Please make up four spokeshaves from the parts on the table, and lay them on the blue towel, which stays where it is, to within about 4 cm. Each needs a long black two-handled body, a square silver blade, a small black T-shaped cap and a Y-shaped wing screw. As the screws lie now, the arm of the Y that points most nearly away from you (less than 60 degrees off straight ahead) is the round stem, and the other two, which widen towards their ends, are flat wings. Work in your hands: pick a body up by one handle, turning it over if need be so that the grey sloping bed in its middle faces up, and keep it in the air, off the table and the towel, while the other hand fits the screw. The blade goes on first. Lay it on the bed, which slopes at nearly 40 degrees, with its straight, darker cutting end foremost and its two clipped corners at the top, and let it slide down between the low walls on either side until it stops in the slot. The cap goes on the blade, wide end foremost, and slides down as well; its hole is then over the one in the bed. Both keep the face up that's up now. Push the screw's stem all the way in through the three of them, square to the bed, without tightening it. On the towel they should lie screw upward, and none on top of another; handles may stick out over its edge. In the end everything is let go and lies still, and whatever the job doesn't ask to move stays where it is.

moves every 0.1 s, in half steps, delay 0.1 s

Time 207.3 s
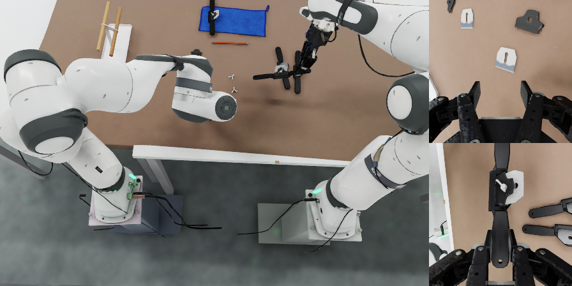C568 R583745418477589461510542590024e623643334 L489768399470581551555558440060e420644328

L504502500
L505500502
L504498503
hold
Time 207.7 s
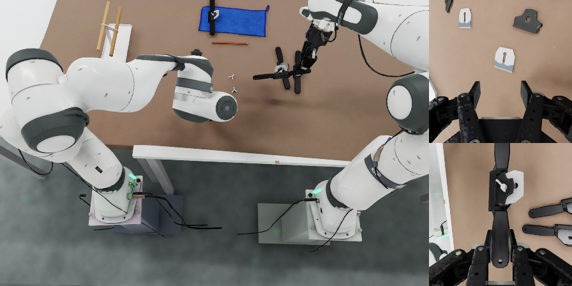C568 R583745418477589461510542590024e623643334 L489769399470581550555558440060e420644328

hold
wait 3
R495500503501502502490e499500498
R479502511505508504490e500498496
R457506522510518511490e499498489
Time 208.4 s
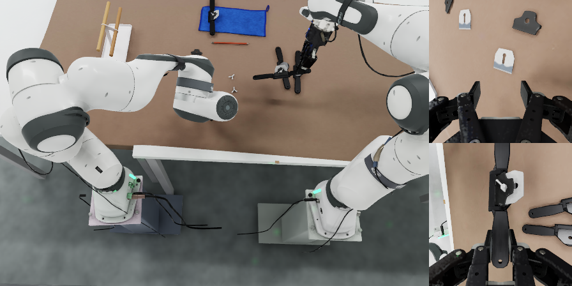C568 R583745418477589461511542590024e623643334 L489768399470581550555558440060e420644328

R433510536518530518490e498496483
R420514545523540524490e496496475
R422518549524548526490e494494467
R435516549526554525490e494494462
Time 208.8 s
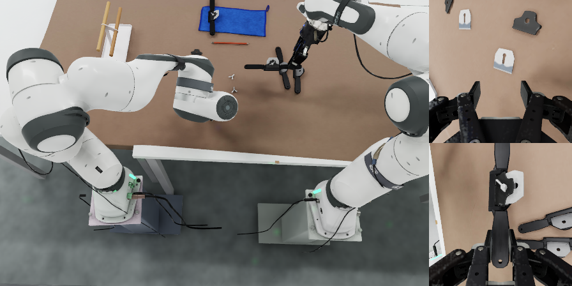C568 R572745426464590475523534591024e621643333 L489768399470581550555558440060e420644328

R453514549524558521490e493494456
R473510543524558517490e493494452
R490506534521554514490e494494449
R503502523518546509490e494494449
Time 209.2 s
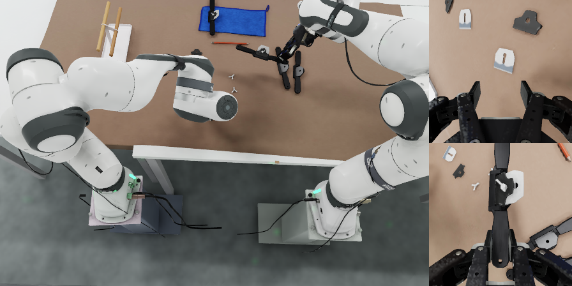C568 R565749435453588494542528587024e619643331 L489768399470581550555558440060e420644328

R511496508514536506490e498494452
R513492498511524503490e502494456
R511488490508514503490
R508488489506510504490
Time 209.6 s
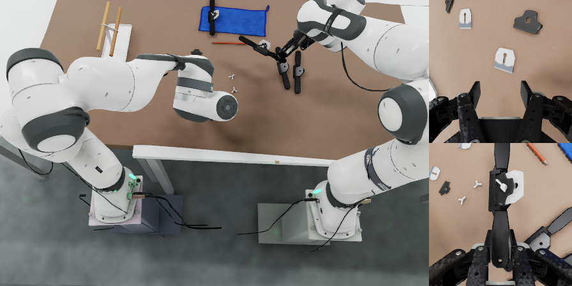C568 R565750438452587505554525580024e617642329 L489768399470581550555558440060e420644328

R508488489506508504490
R506490490506508504490
R507490487505504502490
R503492489
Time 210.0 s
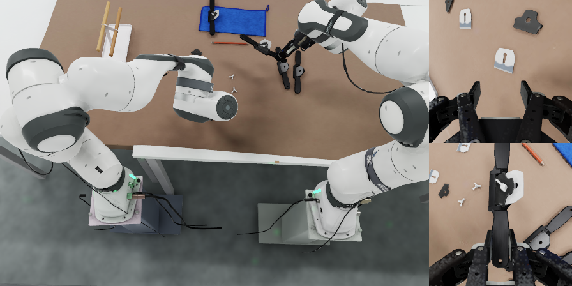C568 R565749438451587508556525579024e618642327 L489768399470581550555558440060e420644328

R501494493
hold
R497502504
R496504505
